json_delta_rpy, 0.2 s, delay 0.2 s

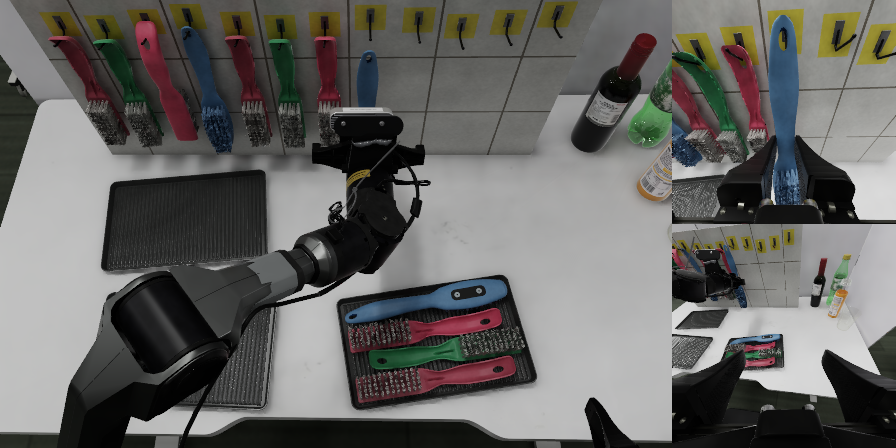R 102 -283 259, 86 16 -48, 13 -99 -10, 99. L 487 -7 205, 95 3 -30, 1 -100 -4, 22. Camera -6 -2 853, 46 4 -89, 3 -100 -3

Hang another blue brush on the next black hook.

{"left": {"position": {"x": 2.0, "y": -0.6, "z": -1.2}, "grip": 0.00}}
